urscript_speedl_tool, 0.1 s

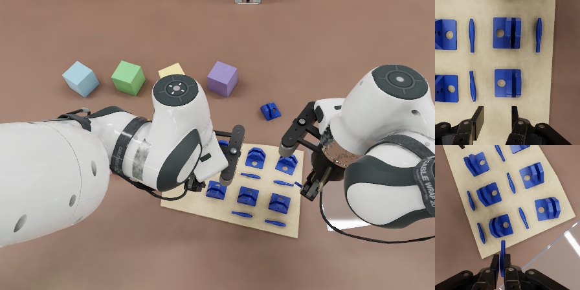R 151 759 293, -20 98 -5, 56 15 82, 8. L -79 825 354, 3 100 2, -25 3 -97, 36. Camera 876, -5 88 47, 100 5 0

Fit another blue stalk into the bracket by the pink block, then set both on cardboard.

speedl(in_tool([0.198, -0.096, 0.044, -0.37, -0.30, -0.72]), a=5) # right
rq_move(255) # right
speedl(in_tool([-0.189, -0.068, -0.080, 0.00, 0.46, -0.11]), a=5) # left
rq_move(150) # left
